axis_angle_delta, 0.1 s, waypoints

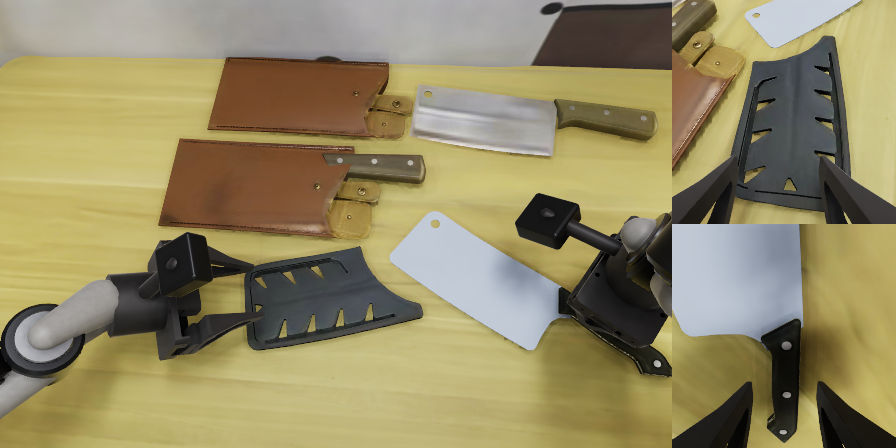R 383 -188 49, -4 -7 -100, 81 -58 1, 40. L 374 175 47, 28 -80 -54, -94 -33 0, 51. Camera 252 55 552, 38 6 -92, 7 -100 -3

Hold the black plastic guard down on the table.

right position: -0.5 -0.7 -0.3; rotation: -0.72 0.47 -0.51 1.3; gripper: 4.0
left position: -0.3 0.0 -0.1; rotation: 0.24 -0.11 -0.96 0.8; gripper: 5.1
